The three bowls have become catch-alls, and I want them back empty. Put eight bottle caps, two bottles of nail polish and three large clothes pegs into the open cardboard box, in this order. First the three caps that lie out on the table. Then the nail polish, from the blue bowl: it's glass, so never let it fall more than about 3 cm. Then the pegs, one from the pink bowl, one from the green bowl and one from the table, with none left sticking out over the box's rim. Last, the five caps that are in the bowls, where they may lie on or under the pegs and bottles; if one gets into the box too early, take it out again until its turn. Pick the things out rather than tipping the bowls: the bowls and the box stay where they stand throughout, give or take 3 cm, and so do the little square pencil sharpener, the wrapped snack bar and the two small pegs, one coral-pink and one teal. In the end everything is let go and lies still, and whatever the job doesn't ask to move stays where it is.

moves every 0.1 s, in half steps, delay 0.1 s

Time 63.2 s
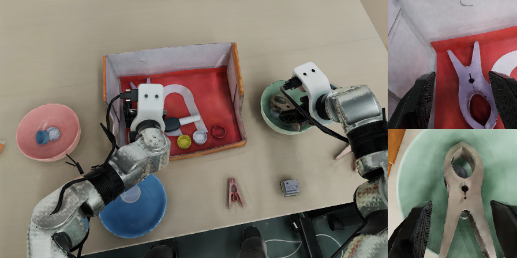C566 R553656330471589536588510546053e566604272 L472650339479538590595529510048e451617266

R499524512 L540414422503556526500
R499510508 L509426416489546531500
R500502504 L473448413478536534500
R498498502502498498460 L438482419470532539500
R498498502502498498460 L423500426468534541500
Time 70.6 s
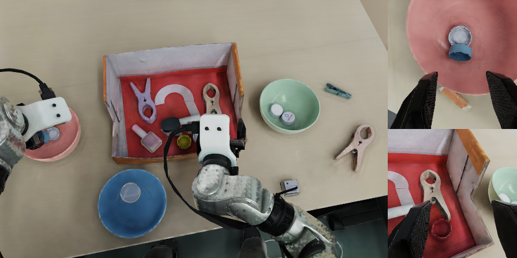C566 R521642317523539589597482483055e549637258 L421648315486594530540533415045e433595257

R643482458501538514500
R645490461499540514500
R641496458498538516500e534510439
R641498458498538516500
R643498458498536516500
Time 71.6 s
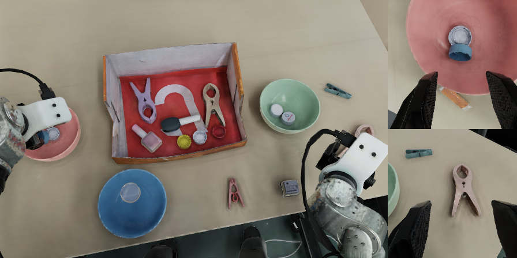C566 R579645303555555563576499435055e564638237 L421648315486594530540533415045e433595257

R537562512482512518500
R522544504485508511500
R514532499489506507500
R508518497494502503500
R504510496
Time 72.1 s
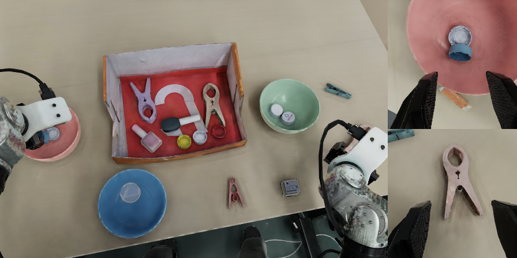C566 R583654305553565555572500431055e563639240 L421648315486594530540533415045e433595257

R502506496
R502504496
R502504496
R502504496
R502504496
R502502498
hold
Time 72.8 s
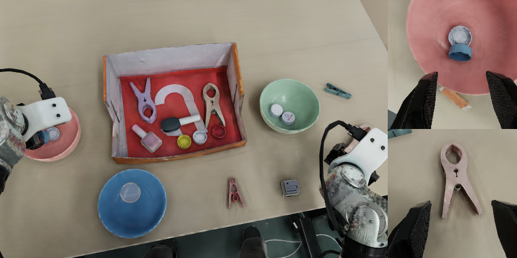C566 R584654305553565554572499431055e564638240 L421648315486594530540533415045e433595257

hold
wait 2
R513514513498494502500
R525526527495488506500
R537540536493484505500
R536546540493484505500
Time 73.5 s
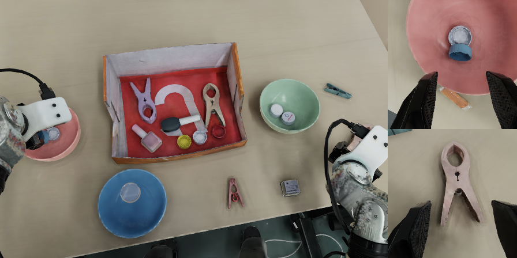C566 R586657308549567556575500434055e566637240 L421648315486594530540533415045e433595257

R531544535496492504500
R525538531
R518528522
R518518518
R511508511
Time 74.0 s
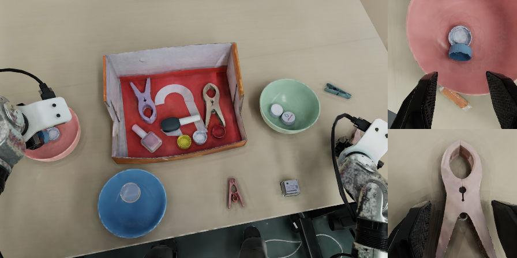C566 R591666314544571556579501438055e568634244 L421648315486594530540533415045e433595257

R507500507
R502496504502500498460
R502494504502498498460
R502494504500500498460
R502496502500500498467
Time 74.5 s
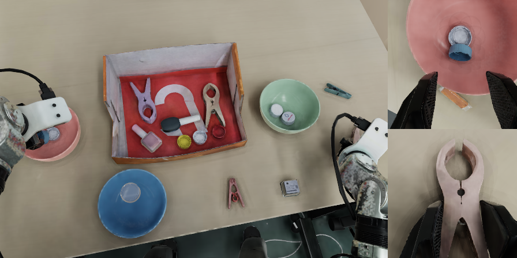C566 R592667315544570556579500438032e568633245 L421648315486594530540533415045e433595257

R502496502500500498471
R502498500500500498471
R500500500500500500471
hold
hold
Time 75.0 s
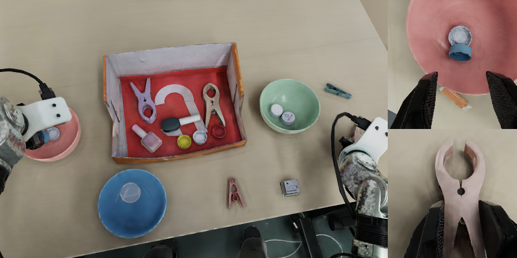C566 R592666315544570556579500438030e569634244 L421648315486594530540533415045e433595257

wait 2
R495482493507500495490
R489464489511500491490
R476422475522492486490
R467392468528482485490
R454368459526470487490
R450354459521464490490
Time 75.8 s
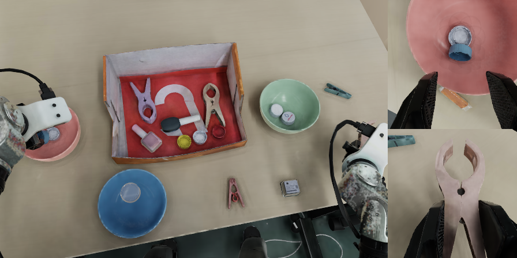C566 R590654310548559565582498442030e570634238 L421648315486594530540533415045e433595257

R429366469515460493490
R410386477511458495490
R383430500506456497490
R367460521504454496490
R356492535502452496490
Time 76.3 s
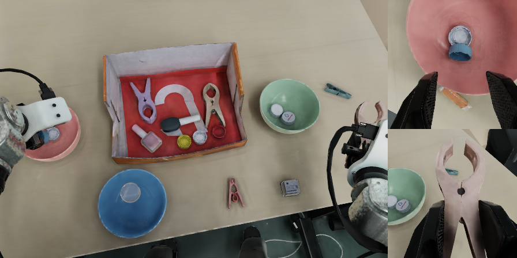C566 R572627307530547583595496469030e576627237 L421648315486594530540533415045e433595257

R357506542503452494490e492490559
R359514542503454492490e484492563
R365514544503456490490
R361514546503454492490
R365520546501454492490
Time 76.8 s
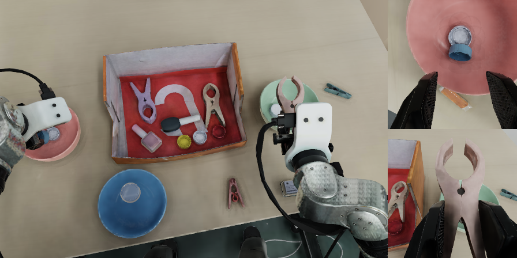C566 R540625316498540592600492505030e572625252 L421648315486594530540533415045e433595257

R366520549501456488490
R368518549503456488490
R372532555505458488490
R375546560505460488490
R395572568505462488490
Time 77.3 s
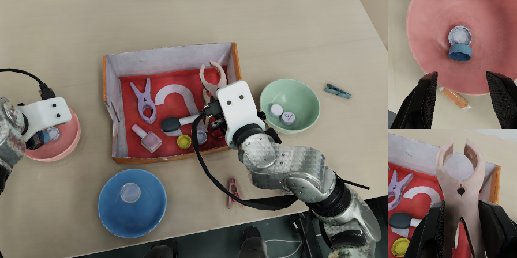C566 R510628326468538587590485540030e560624267 L421648315486594530540533415045e433595257

R412592571503464488490
R439604568497468486490
R449600563493472485490
R464584553490478483490
R471572543486482482490
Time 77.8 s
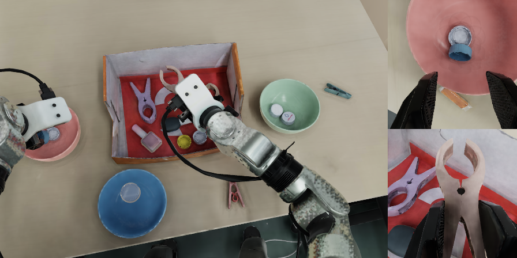C566 R493649339451545575576480562030e548623273 L421648315486594530540533415045e433595257

R480554534491490487490
R485544529495496493490
R490526521
R490512515
R495500510
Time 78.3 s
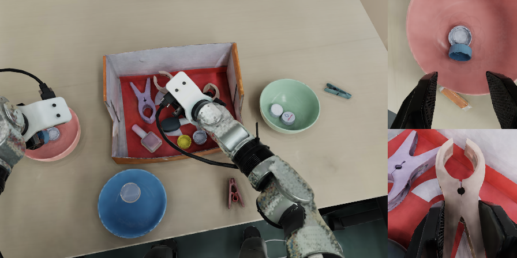C566 R490660345450553568571480567030e536620276 L421648315486594530540533415045e433595257

R489494505
R490488503504498500523
R488488503504498500523
R486488501504496500519
R488490501
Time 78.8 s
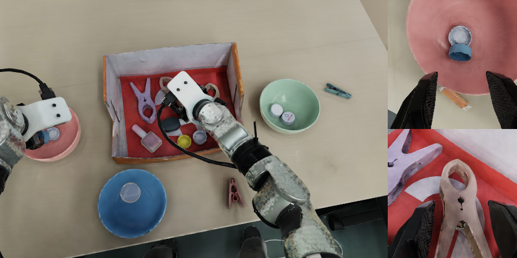C566 R490661346451553569572479567050e534620276 L421648315486594530540533415045e433595257

R490492501
R494494501
hold
hold
hold
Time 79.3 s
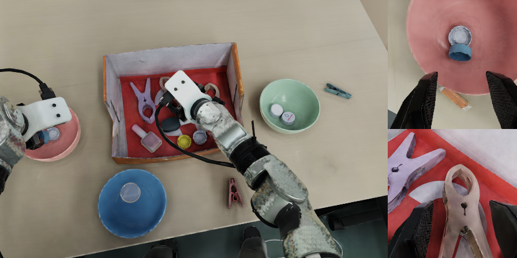C566 R489660346450552569571479568051e534620276 L421648315486594530540533415045e433596257

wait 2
R502492498 L494520503498504504500
R502486496 L487540505495506508500
R505474490 L481552510495506512500
R511472487 L477552512495506514500
R519434476490506501493 L479546512497504510500
R520398466482510500493 L479540510499502506500
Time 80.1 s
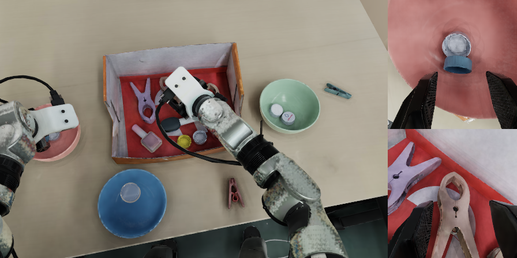C566 R491654346451551570570476567050e539618277 L420657317484595527536531412045e436601260

R537380456474512497495 L479528508
R542378448470512497500 L483520506
R580412450466516495500 L488508503
R603442452462516494500 L490502501
R631474459462518494500 L494500499500500504460
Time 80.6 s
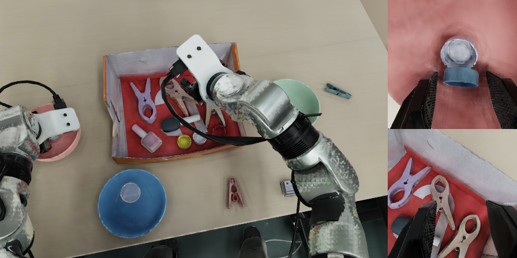C566 R502630339461564566576483562045e549607279 L418663318483595527535532412045e439605263

R637490462462518496500 L494500499500500504460
R640502464462518496500 L494500499498500504469
R638504464460518496500 L496500500498500502469
R642508466460518494500 L494500497498500502469
R646516469463520492500 L496498498
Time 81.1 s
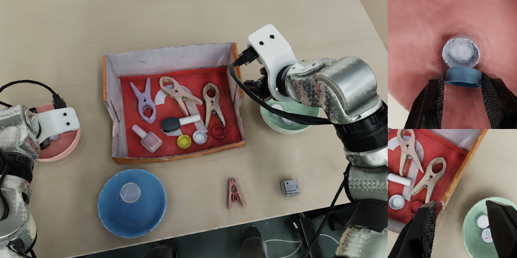C566 R532627331472581551584494555045e562597275 L417663319482595527535532412032e440606264

R635542474467520493500
R617564478471518493500
R578586486475516493500
R551600491479516494500
R525590494484512496500
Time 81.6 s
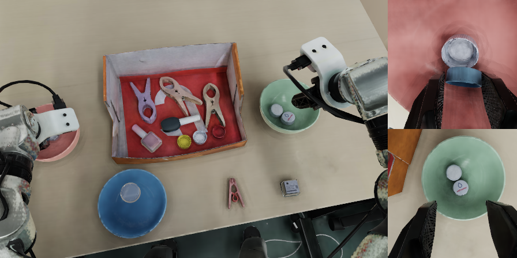C566 R554638326482592535589500546045e567592271 L417663318482595527534532411032e440605264

R514572497490510499500
R512544501494508499500
R510530501496508500500
R512514499498506500500
R510508497
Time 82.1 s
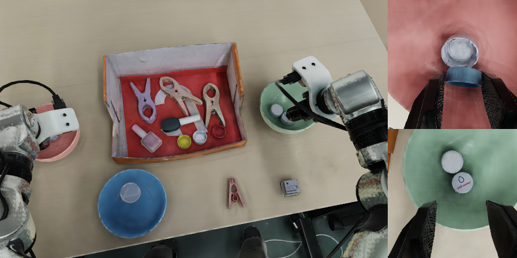C566 R555650326484594529591502542045e564598273 L417663318482595527534531411032e440605264

R510504497
R510504497
R510504497
R510504497
R508502499
R506500499
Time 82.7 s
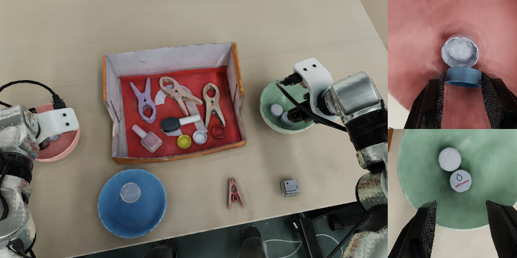C566 R556651326485595529591502541045e565599273 L417663318482595527534532412032e440605264

hold
hold
hold
hold
L502478496
L505452492
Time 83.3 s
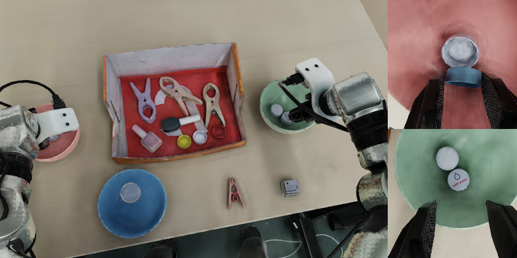C566 R557651326485594529591502540045e565599273 L417662318481595527535532412032e439604263

L516410486503498492490
L528386483504496484490
L546376479505490474490
L566380481505490468490
L602412488506488464490
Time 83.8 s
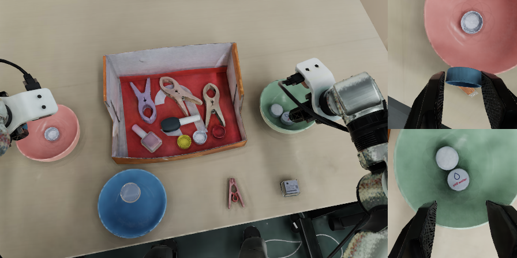C566 R557651326485594529592502540045e565599273 L418638315486594530543533416032e434592257

L627442495506488464490
L652478504506486462490
L666492513508484461490
L666498527510482459490e537528550
L663498537510482457490e550538561
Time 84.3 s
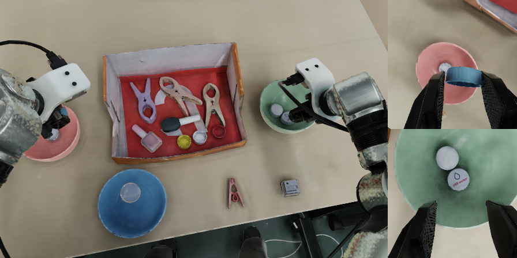C566 R557651326485594529591502540045e565599273 L445629316505593535560525424032e437587259

L653492556514482457490
L644486567514480457490
L626516569512480459490
L608544565510480463490
L575576554509482467490
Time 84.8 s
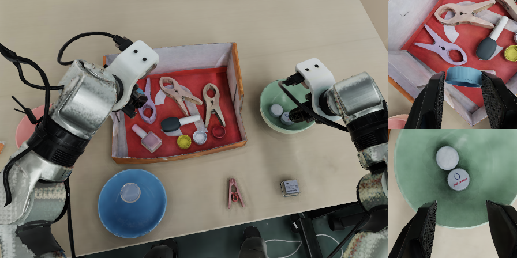C566 R557651326485595529591502540045e565599273 L477632328525586544575512435032e451597271

L556592546511486469490
L530590537513488475490
L527578533514492479490
L521556526511496487490
L520546522509500493490
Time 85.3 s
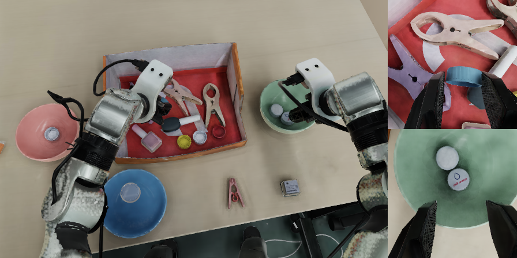C566 R557651326485595529591502540045e565599273 L485654335534579550583500444032e459612272

L516528516506502497490
L511520509504504498490
L512506503
L514500501
L516494502504504498514
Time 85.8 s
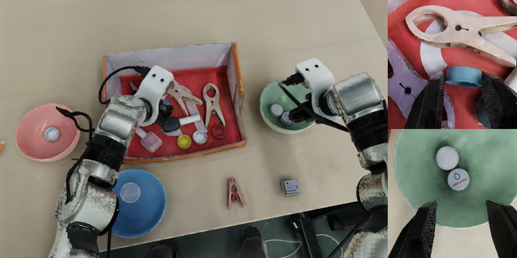C566 R557651326485595529591502540045e565599273 L486660338534578553584500445032e462614272

L516496500504504498512
L516494500504504498510
L516492500
L512494501
L508496501
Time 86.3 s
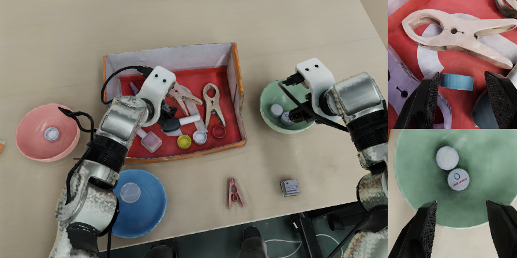C566 R557651326485595529591502540045e565599273 L487660338535577553583501444042e462614272

L506498501
L504498500
hold
hold
hold
hold
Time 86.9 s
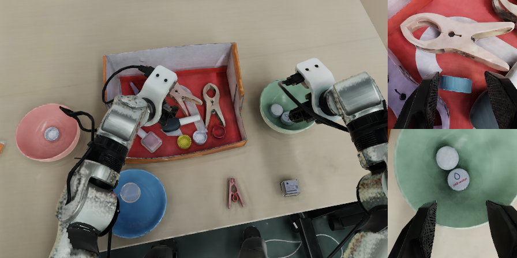C566 R557651326485595529591502540045e564599273 L487660338536577553583501444042e462614272

R497518508 L498478496
R496536516 L495456491
R496550522 L488414481498498502508
R500554522 L485384474496494504508
R502548518 L471370469495492506505
R502542516 L458380461493490505500
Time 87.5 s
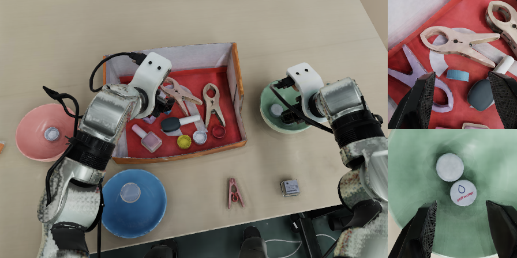C566 R554659329483594529591504541045e560603276 L485644336533577554584502446049e456609271

R505530511 L418414457493488507500
R505524509 L394444453493488507500
R508512505 L370474453493486507500
R506506503 L368492452493488507500
R506500503500498496460 L362504454491486509500
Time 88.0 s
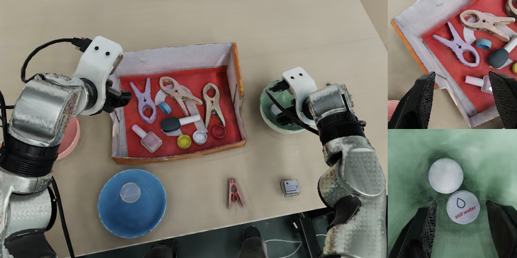C566 R554665331484594529592504540045e555606278 L463628327523580555589506455050e444600267

R504500500500498496460 L362504458493486509500
R504500500500498496470 L363506460493488509500
R502498500500498496471 L357510459495486510500
R504500500500500498471 L371534465495486510500
R502500500500500498471 L386556470495486508500
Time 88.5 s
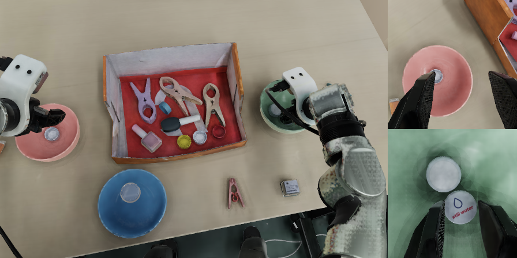C566 R554665331484594529592503540030e555606278 L433629318513584553592509463050e431596254

L425578482497490506500
L452588493499490506500
L476576500502490504500
L489558505504492502500
L489534505504492502500
